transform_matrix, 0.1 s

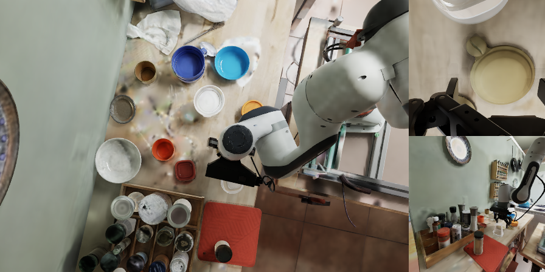R 327 228 17, -2 -2 -100, 100 0 -2, 88. Camera 392 327 1178, 2 -10 -99, -98 -22 0
matrix: 0.003 1.000 -0.017 0.327 1.000 -0.003 -0.017 0.228 -0.017 -0.017 -1.000 0.017; gripper: 0.088

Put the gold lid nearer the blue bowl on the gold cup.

matrix: 0.000 1.000 -0.002 0.334 1.000 -0.001 -0.005 0.233 -0.005 -0.002 -1.000 0.006
